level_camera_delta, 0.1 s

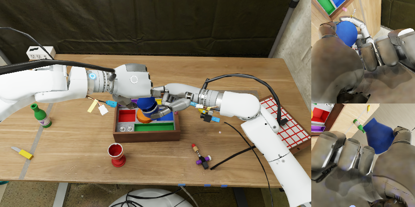R -14 591 409, -76 46 -46, 40 -22 -89, 51, tips -69 -134 229, -67 -200 230, -31 -147 129, -10 -149 125, 9 -156 118. L -38 547 421, 6 87 49, 90 -26 35, 54, tips -56 134 220, -58 203 221, -20 149 122, 1 151 118, 20 157 110. Camera 889, 0 80 59, 100 0 0

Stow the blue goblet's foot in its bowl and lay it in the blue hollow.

R500500500500500500454t500500500i500499500m500500500l500500500 L504503498502499499455i500499500m500500500
